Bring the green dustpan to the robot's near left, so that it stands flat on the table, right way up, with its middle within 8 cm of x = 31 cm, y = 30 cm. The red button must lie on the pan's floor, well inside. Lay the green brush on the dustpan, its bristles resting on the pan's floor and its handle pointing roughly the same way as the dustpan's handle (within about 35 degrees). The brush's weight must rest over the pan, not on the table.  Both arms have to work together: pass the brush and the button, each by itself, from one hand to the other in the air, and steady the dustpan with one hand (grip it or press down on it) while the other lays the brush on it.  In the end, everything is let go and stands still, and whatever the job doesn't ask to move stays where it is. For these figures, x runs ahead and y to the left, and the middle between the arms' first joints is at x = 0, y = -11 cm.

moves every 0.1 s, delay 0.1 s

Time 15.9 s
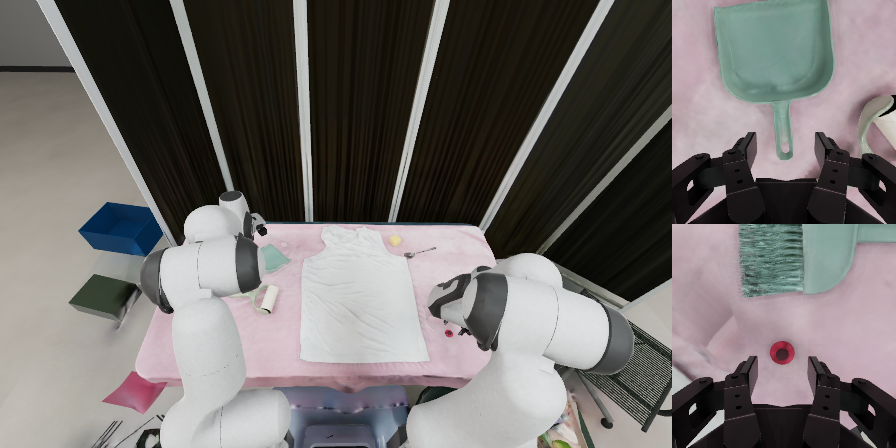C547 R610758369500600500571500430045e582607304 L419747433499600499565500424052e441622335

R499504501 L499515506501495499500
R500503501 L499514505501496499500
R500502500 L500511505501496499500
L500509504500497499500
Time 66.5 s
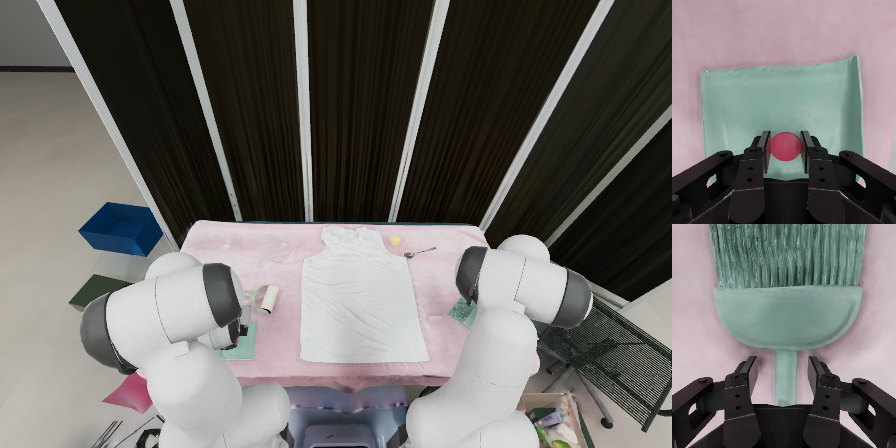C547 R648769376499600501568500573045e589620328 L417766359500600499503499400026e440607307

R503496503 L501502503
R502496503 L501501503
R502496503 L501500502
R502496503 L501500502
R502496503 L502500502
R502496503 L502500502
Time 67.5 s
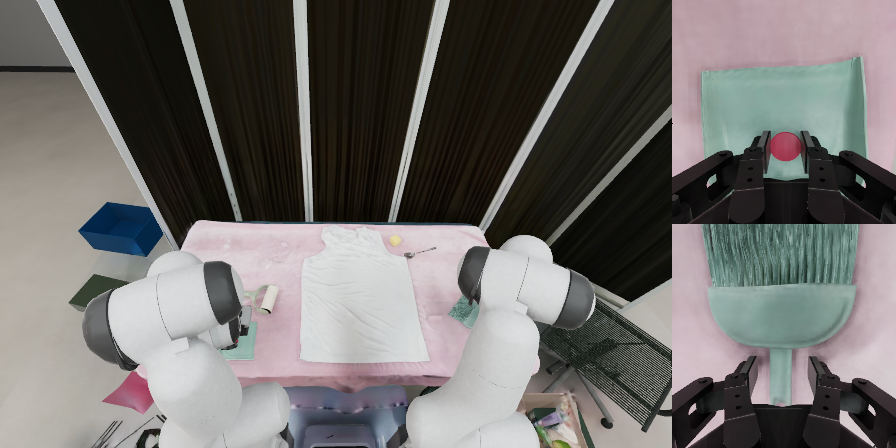C547 R649768377501600500569500572045e590620328 L417766359500600499503499400026e440608308

R498498499
R498498499
R498498500
R498498500
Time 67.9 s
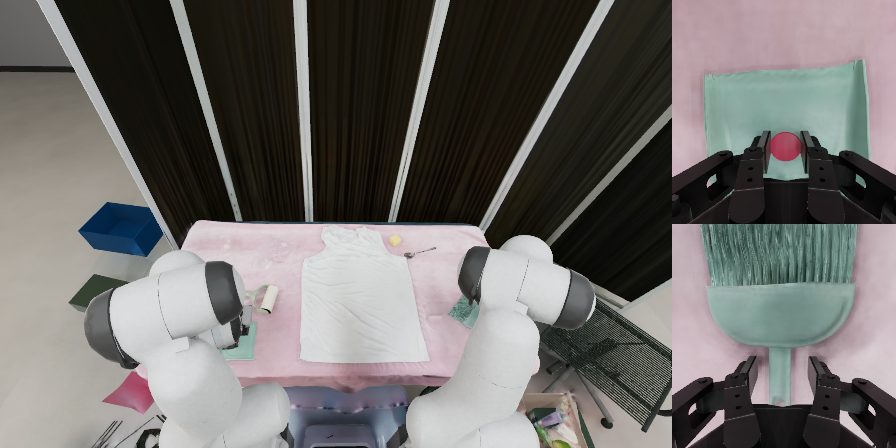C547 R649768377501600500569500572045e590620328 L418766360500600500503500400026e440608308

R498498500
R498498499
R498498499
R498498499
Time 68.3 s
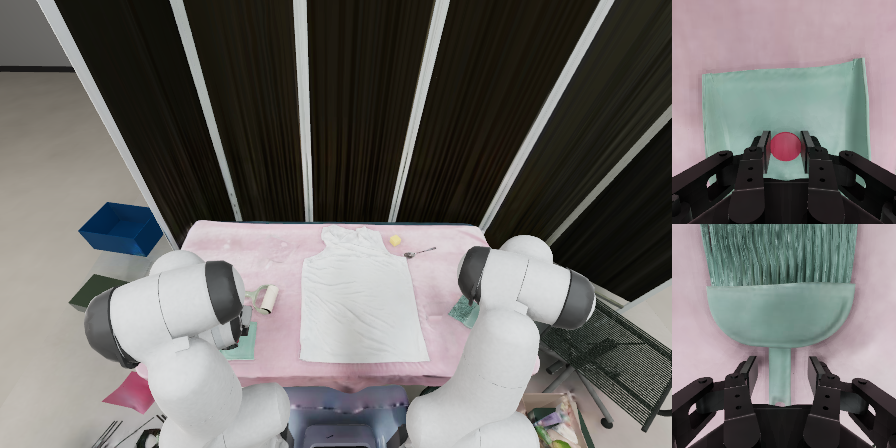C547 R649768377501600500569500572045e590620328 L417766359500600500502500400026e440608309

R498498499
R498498499
R498498499
R498497499500500501489
R498497499500500501489
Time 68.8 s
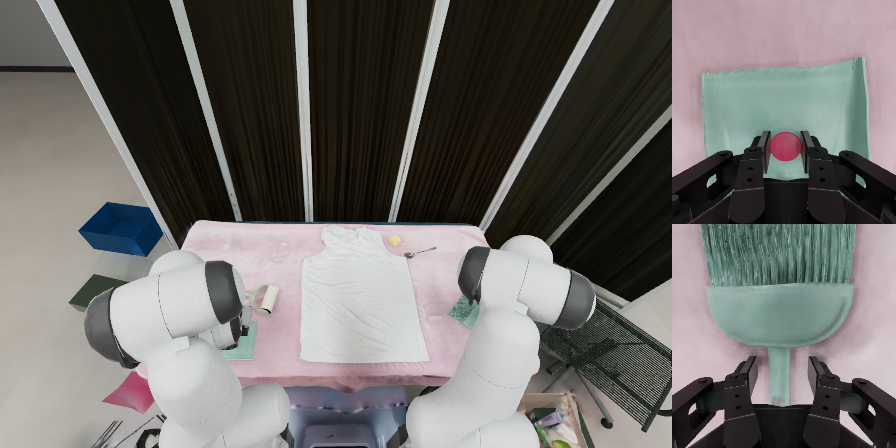C547 R649768377501600500569499572043e590620328 L417766359500600500502500400026e440608309

R498498498499500501460 L500499500501499500518
R497498498499500501466 L500499500501499500518
R497499497499500501467 L501500500500499500518
R497499497499500501476 L501500499500500500511
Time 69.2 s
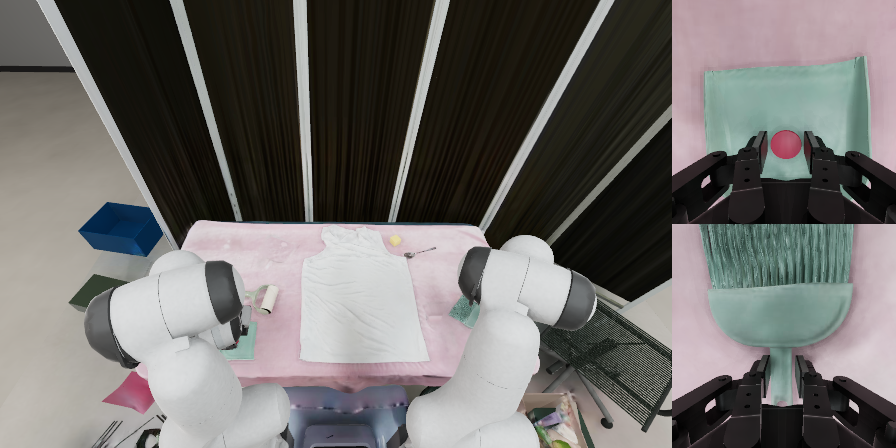C547 R649767377501600500569499572020e590620327 L417766360500600500503500400043e440608309

R497500497499500501481
R497500497499500501481
R497500497499500501481
R497500497
R497500497
R497500497
R498500497
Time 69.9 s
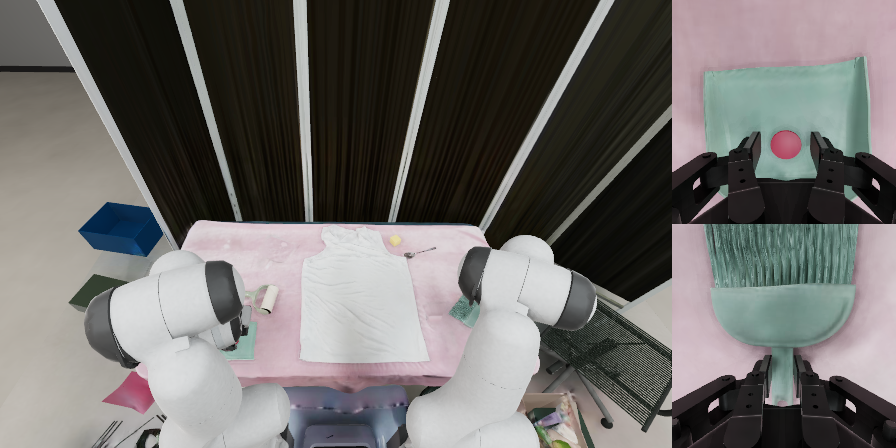C547 R649767377501600500569499572020e590620327 L417766360500600500503500400044e440608309

R498500497
R499488498 L501494500
R499475498 L501489500
R499461499 L501483500
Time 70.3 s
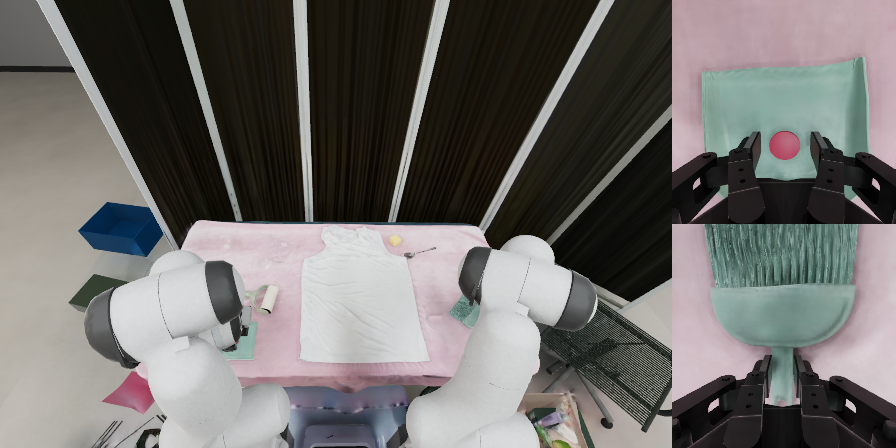C547 R649766377500600499569501572020e589618325 L417766359500600500503500400044e440608308

R498451500 L501477500
R496446500 L501472499
R490446500501504501490 L501469497
R485447499501508501490 L501468496
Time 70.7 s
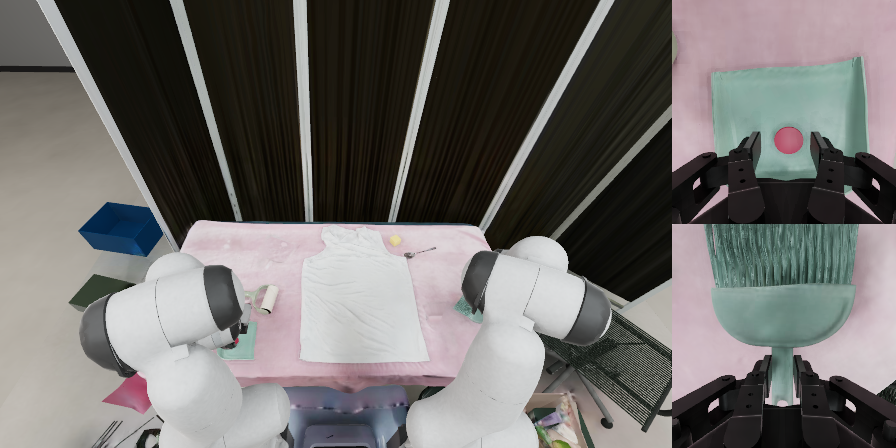C547 R650752377501600498569501572020e587613316 L417762361500600501502501400044e441606303

R482450500500511501490 L501469495
R471458500500514502490 L501469494
R462466501500516502490 L500470493
R456472502499517502490 L499471493
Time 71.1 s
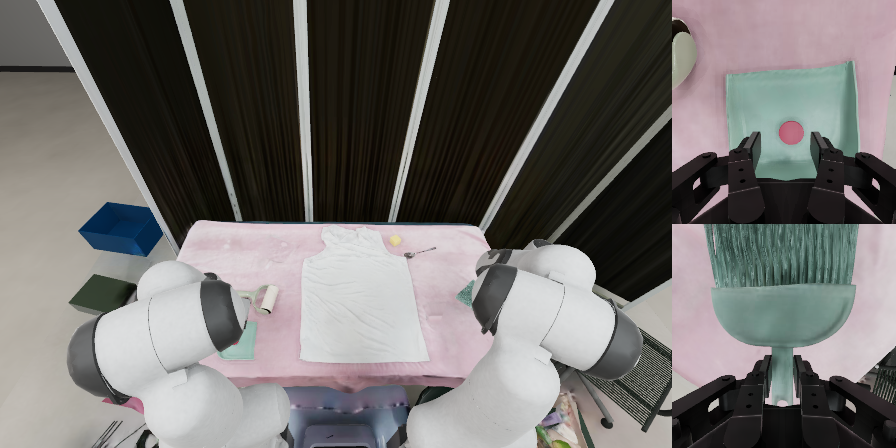C547 R645738377500600496578503562020e586608303 L418755361501600501502501400044e444604295

R451482502499518502490 L498471493
R448488503499518502490 L497471492
R447493503499518502490 L497471492
R446495503499518501490 L497470492499498500500
